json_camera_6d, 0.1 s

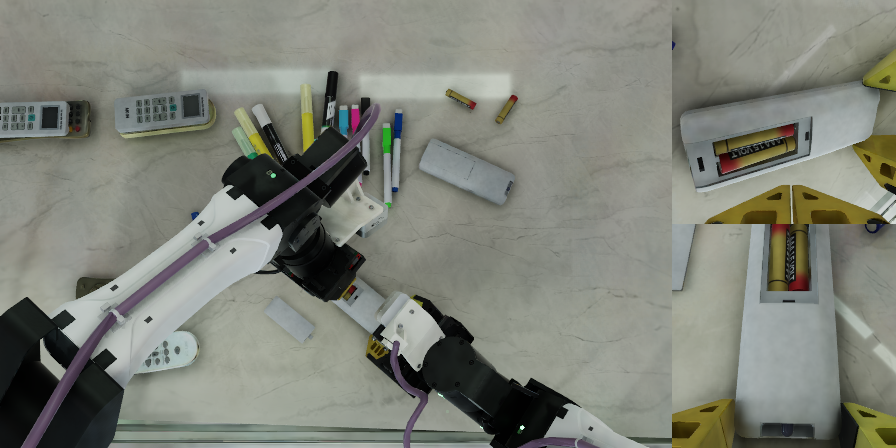R 68 129 823, -56 -34 75, 64 -76 14, 44. L -1 70 790, 31 44 84, 71 49 -52, 0. Camera 847, -1 -20 -98
{"right": {"position": [0.068, 0.129, 0.823], "rotation": [-0.524, -0.559, -0.642, 0.639, -0.757, 0.137], "gripper": 0.044}, "left": {"position": [-0.001, 0.070, 0.790], "rotation": [0.636, -0.756, 0.157, 0.705, 0.485, -0.517], "gripper": 0.000}}

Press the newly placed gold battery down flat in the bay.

{"right": {"position": [0.068, 0.129, 0.823], "rotation": [-0.524, -0.559, -0.643, 0.640, -0.756, 0.136], "gripper": 0.034}, "left": {"position": [-0.013, 0.061, 0.807], "rotation": [0.644, -0.749, 0.155, 0.698, 0.494, -0.518], "gripper": 0.000}}
